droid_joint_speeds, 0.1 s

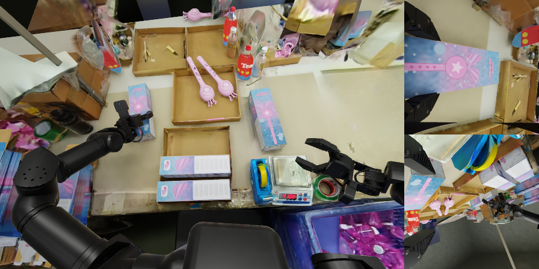R joints 23 -81 3 -83 24 -63 -16, 387 -295 188, 50 85 -20, 38 0 92, 107. L joints 74 118 39 -89 124 -1 27, 603 442 59, 64 16 -75, 25 -97 0, 96. Camera 162 18 909, 36 9 -93, 4 -100 -8

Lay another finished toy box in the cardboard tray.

[-0.53, 0.20, 0.57, -0.23, -0.85, 0.17, 0.84, 0.00, -0.03, 0.01, 0.00, 0.06, 0.00, 0.10, -0.07, 0.40]
